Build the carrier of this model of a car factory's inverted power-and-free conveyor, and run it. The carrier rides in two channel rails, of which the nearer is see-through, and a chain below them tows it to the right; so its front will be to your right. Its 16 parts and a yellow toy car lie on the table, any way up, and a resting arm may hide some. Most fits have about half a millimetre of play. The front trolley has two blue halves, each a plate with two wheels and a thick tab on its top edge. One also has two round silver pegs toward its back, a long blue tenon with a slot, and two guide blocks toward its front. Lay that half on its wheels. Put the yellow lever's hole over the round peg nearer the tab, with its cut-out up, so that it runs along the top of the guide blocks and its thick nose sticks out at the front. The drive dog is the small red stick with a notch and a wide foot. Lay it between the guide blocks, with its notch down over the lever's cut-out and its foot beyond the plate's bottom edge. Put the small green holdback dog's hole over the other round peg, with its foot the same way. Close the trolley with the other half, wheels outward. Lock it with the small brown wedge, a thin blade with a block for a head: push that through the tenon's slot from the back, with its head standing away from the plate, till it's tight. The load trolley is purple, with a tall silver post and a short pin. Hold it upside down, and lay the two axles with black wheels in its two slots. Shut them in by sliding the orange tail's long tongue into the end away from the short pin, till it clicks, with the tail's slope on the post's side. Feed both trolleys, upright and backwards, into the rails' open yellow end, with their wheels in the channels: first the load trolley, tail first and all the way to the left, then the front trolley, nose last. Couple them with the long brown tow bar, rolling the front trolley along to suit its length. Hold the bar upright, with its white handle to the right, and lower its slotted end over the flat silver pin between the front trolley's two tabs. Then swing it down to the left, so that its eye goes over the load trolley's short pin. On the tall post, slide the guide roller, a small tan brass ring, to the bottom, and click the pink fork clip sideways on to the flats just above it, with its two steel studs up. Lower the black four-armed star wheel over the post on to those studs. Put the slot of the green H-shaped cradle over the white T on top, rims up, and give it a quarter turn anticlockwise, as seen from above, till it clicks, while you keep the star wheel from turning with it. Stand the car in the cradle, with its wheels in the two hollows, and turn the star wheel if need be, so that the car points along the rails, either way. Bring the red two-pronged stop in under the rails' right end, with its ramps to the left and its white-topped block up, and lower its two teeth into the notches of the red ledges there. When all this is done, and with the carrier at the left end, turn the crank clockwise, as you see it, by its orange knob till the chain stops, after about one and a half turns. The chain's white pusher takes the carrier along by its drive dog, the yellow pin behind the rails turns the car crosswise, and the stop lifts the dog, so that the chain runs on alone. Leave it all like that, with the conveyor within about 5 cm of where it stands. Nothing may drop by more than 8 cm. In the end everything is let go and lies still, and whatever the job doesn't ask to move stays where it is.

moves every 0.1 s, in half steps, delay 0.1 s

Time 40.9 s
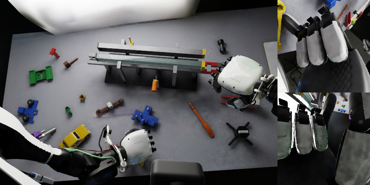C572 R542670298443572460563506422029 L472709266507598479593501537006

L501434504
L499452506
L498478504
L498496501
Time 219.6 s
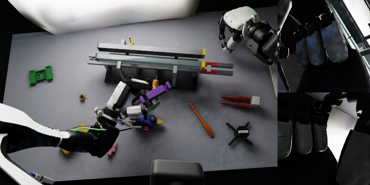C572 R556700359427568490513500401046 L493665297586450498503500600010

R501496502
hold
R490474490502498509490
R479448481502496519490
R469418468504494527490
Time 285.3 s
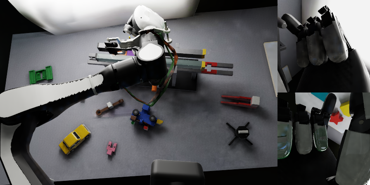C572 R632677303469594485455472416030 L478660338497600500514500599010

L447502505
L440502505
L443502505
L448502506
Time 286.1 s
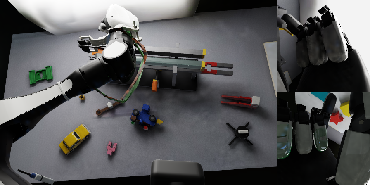C572 R632677303469594485455472416030 L461660340497600500514500599010

L477502501
L486502499
L487502500
L487502500
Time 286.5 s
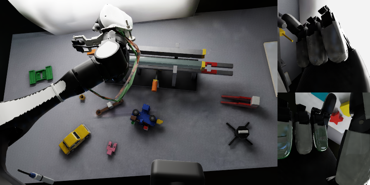C572 R632677303469594485455472416030 L458660340498600500514500599010

L483502501
L483502501
L488502502
L494502499
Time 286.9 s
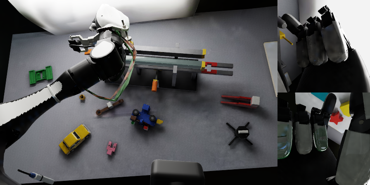C572 R632677303469594485455472416030 L455660341497600500514500599010

hold
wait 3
L497502500498500501522
L500500500498500501522
L502500499499500498517
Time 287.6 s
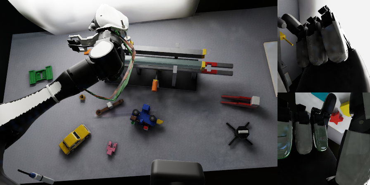C572 R632677303469594485455472416030 L455660341497600500515500599016

L502502499499500498510
L502500499500500500507
L500500500500498500506
L500500500500500500505
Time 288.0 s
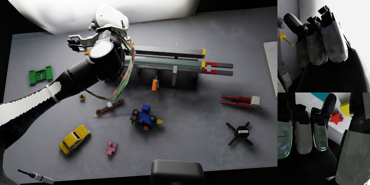C572 R632677303469594485455472416030 L455660340497600500514500599022

hold
L500486500
L500472500
L503446500
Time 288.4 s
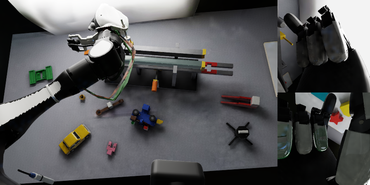C572 R632677303469594485455472416030 L455658341497600500515500599022

L503426500
L506450501
L504482502
L503502497
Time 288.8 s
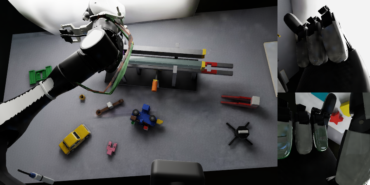C572 R632677303469594485455472416030 L455649341497600501514500599022

hold
hold
L504508486504514502500
L509514472510528502500
L512520461511538504500
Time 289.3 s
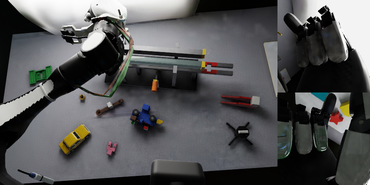C572 R632677303469594485455472416030 L457650339497600504523497597022

L510520458511538507500
L514522457508540506500
L516524456508540506500
L516526456505540506512
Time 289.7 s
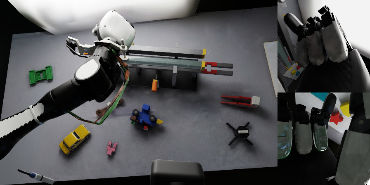C572 R632677303469594485455472416030 L460654332495599512549492587023

L516528456504540507512
L517530458504540507510
L517530458502540509507
L517532458499540508505
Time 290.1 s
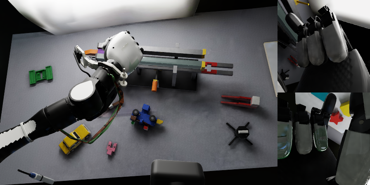C572 R632677303469594485455472416030 L464660324493599515571494570030

L518532459498540507505
L517534463496540508505
L515534467496538508500
L520536468494538505500
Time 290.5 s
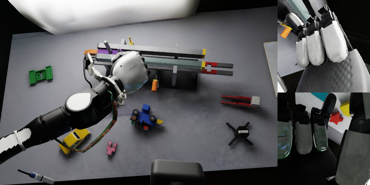C572 R632677303469594485455472416030 L469666316493598516588499548030

L522538467494540505500
L520540471494542505500
L519540472493540504500
L520540474491540502500
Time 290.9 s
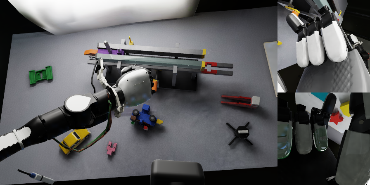C572 R632677303469594485455472416030 L473673310494599513598503522031

L523542474491540502500
L521544475490540500500
L521544475489540499500
L519542479489538499500
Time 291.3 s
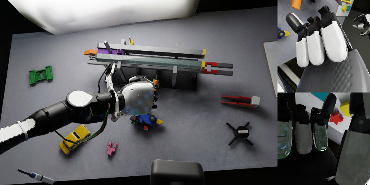C572 R632677303469594485455472416030 L477681305497600508600503494031

L517538483492532499500
L516532487494526499500
L509518492497514500500
L506516495497512500500
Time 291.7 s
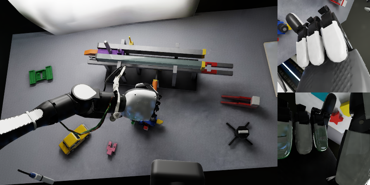C572 R632677303469594485455472416030 L480687302499600505597502477031

L506516495494512499500
L506518495494512499500
L506516495497512500500
L505516493497512500500
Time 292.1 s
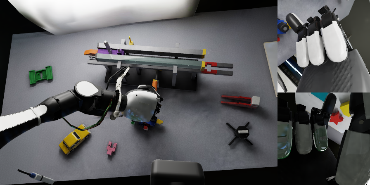C572 R632677303469594485455472416030 L481689302500600502595501470031

L508516494497512500500
L506514495497510500500
L503508497497506500500
L500504497
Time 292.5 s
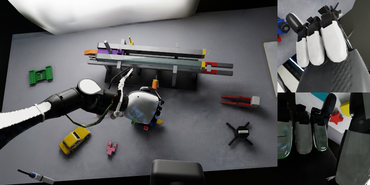C572 R632677303469594485455472416030 L482691301500600501593500464031

hold
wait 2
L500526500
L501550502
L500552500
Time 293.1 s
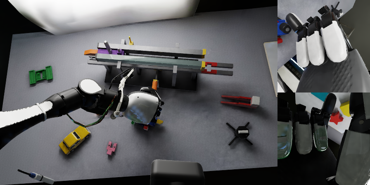C572 R632677303469594485455472416030 L482696301500600501593500463031

L502540499
L501524502
L500518500
L500510500500498500468
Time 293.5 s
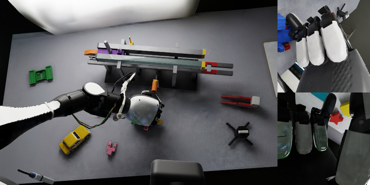C572 R632677303469594485455472416030 L483701301500600500593500463031

L500506500500498500468
L500502500500500500481
L500500500501500502484
L500500500500500500484
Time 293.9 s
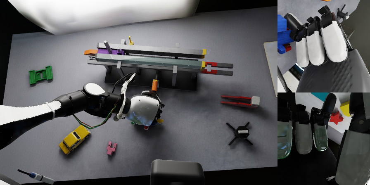C572 R632677303469594485455472416030 L483702301500600500593500464020

L498500501500500500484
L498488501
L502474499
L500450500
L501432502
L500450503
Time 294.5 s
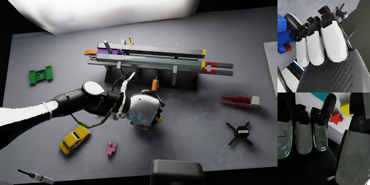C572 R632677303469594485455472416030 L482695301499600499593501464020

L500476503
L500494500
L502496499
L502496499
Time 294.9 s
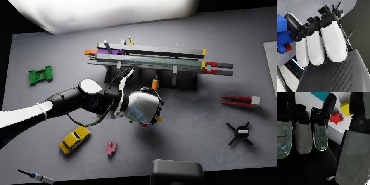C572 R632677303469594485455472416030 L482693301499600500593501464020

L502496499
L500496500
hold
hold
hold
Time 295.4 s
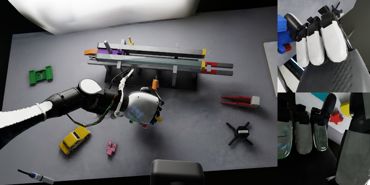C572 R632677303469594485455472416030 L482692301500600500593500464020

hold
R479494499501496504500 L516488500508508494490
R459490500505492509500 L528476500514516486490
R433490503508488516500 L533474496515518483490
R426488501510486518500 L531478493513516484490
R422486499511486520500 L529480492511516486490
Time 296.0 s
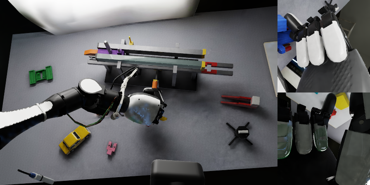C572 R621676303463592485464471411030 L488688301510599511588496453020

R420486500511484520500 L531480493511516486490
R420484500510484518500 L530478496513516487490
R423486501510486518500 L529480497513514487490
R420486500511486520500 L529480497514516486490
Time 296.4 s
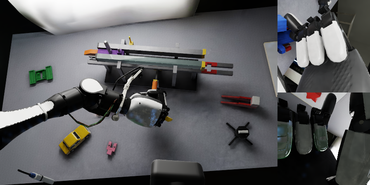C572 R607674303455588485477473407030 L493683300521596519582493444020

R422486502510484518500 L529480497511516486490
R422484502510482518500 L529480497511516486490
R420484503511482520500 L529480497514516486490
R422484502511484520500 L530480496514516486490
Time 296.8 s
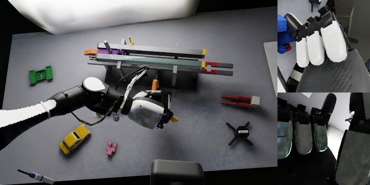C572 R592672303446583484491476403030 L498679300533591525575491434020

R426486501508484516500 L530480496513516487490
R425488499508484516500 L530480496513516487490
R422488502508482516500 L529480497513516487490
R420488500508482516500 L530480496513516487490
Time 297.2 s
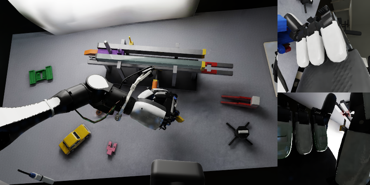C572 R578670303439577482504481402030 L503674299544585529567491426020

R447492502506488511500 L520488496508510491490
R446492500506488511500 L520488496508510491490
R435492499506484513500 L524482498513514487490
R426490498507482515500 L530478499514516486490
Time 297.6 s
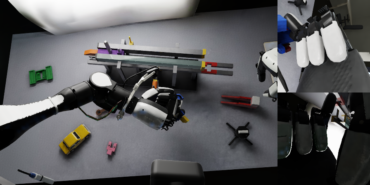C572 R567668304434573480514486402030 L507671299553579532560493420020

R422490499508482516500 L532480498513516487490
R423490498507482515500 L532480498514518486490
R422490496507482515500 L530480496513518484490
R423490498507482515500 L529480497511516486490
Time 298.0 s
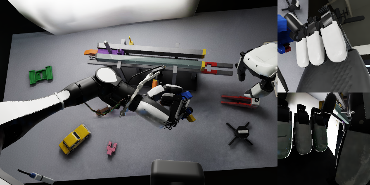C572 R551665304429566476527495404030 L513666298565569533549496413020

R432492499506484513500 L526482497511512488490
R443494500504488512500 L524486498510510490490
R455496498505490509500 L520490496508510494490
R462496498504490507500 L516492497506508495490
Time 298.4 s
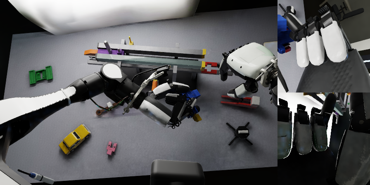C572 R542664304426562474534500406030 L517664298570564532543498410020

R477498498501494504500 L510494500503504495490
R490500498 L512492498505506493490
L514492499505508493490
L517490499506508495490
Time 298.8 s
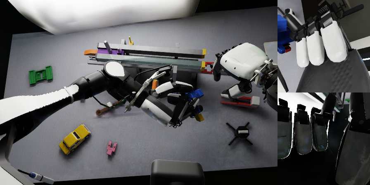C572 R539663304426561472536501407030 L518662298574560531539500408020

L517490499506508495490
L514490499506508492490
L514492499505506493490
L514494499506506495490
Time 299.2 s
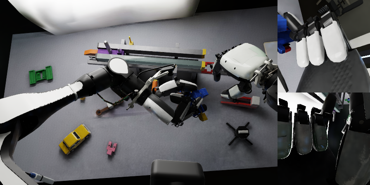C572 R539663304426560472536501407030 L521660298577556530535502406020

L512494498505504496490
L506498498
hold
hold
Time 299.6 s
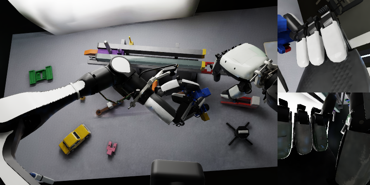C572 R539663304425560472536501407030 L522659298578554530534503406020

hold
R493502498
R488504494
R482506491
R477506491
R473506489
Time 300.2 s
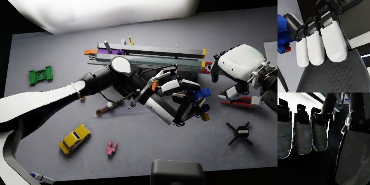C572 R537664303425560473535502407030 L522659298579554530534503406020

R471506487500498497500
R480506491
R481504492
R484504493
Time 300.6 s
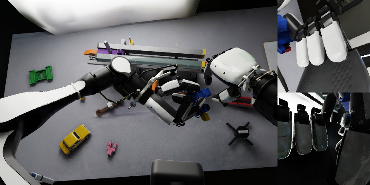C572 R533665302425561472536502407030 L522659298579554530534503406020

R484504493
R485504494
R489502496
R489502496
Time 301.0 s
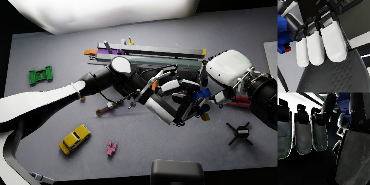C572 R530665300426561472536501407030 L522659298579554530534503406020

R488502494
R488502494
R492502496502500499468
R497502500502500499468
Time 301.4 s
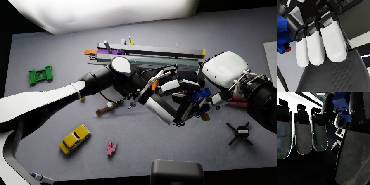C572 R528665300426561472536502407021 L522659298579554531534504406020

R500502500499500498481
R501500502500500500482
R500498503500500500482
hold
